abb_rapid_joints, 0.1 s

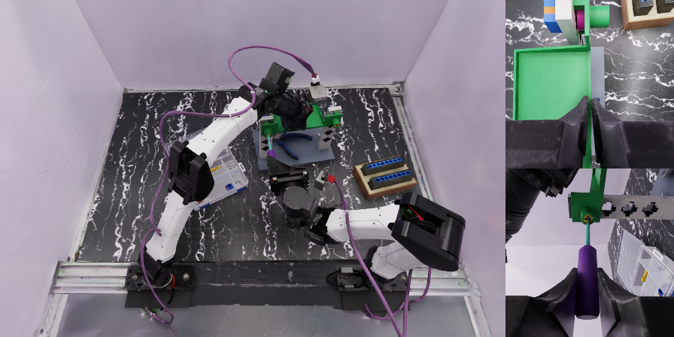R joints 64 82 29 47 57 92, 275 -21 199, 99 12 -6, -6 -7 -100, 22. L joints -39 135 138 -47 30 29, 413 -123 192, 15 -78 -61, -99 -17 -3, 3. Camera -186 13 939, 51 2 -86, 1 -100 -2
T_ROB_R: MoveAbsJ [63.7,82.1,28.7,47.1,56.9,91.9], vmax, fine, tool0;
T_ROB_R: g_MoveTo 21.9;
T_ROB_L: MoveAbsJ [-39.4,135.2,137.6,-47.4,30.2,29.3], vmax, fine, tool0;
T_ROB_L: g_MoveTo 3.0;

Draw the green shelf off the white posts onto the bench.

T_ROB_R: MoveAbsJ [63.1,82.5,29.3,46.8,56.4,90.6], vmax, fine, tool0;
T_ROB_R: g_MoveTo 0.0;
T_ROB_L: g_MoveTo 0.0;
